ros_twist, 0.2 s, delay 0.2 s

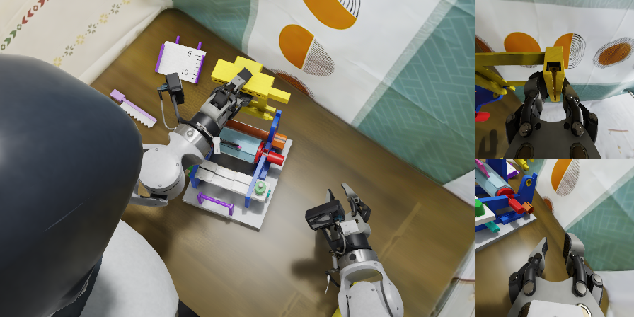R 454 -232 151, 73 64 -23, 66 -59 47, 31. L 493 34 306, 100 -6 0, 0 0 100, 22. Camera 113 -203 1105, 28 19 -94, 55 -83 0

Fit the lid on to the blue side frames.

right_twist: {linear: {x: 0.000, y: 0.000, z: 0.000}, angular: {x: 0.00, y: 0.00, z: 0.00}}
right_gripper: {position: 0.031}
left_twist: {linear: {x: -0.002, y: -0.002, z: -0.003}, angular: {x: 0.00, y: 0.00, z: 0.00}}
left_gripper: {position: 0.000}
